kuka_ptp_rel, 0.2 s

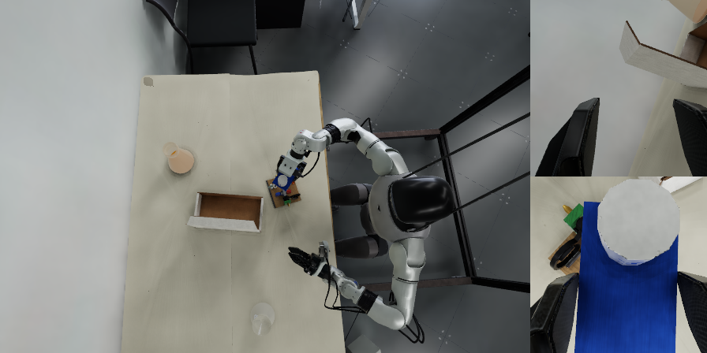R joints -47 -63 17 -9 15 68 71, 312 -173 120, 33 46 -83, 80 -59 -1, 60. L joints -29 74 -48 -20 4 -2 34, 332 100 172, 81 -57 11, -11 -33 -94, 46. Camera 417 89 1143, -2 -25 -97, -100 10 0

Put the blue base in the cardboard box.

R: GRIP(44.5)
L: PTP_REL {A1 -0.39, A2 -3.12, A3 0.70, A4 -1.36, A5 -6.17, A6 2.56, A7 -1.59}
L: GRIP(46.2)
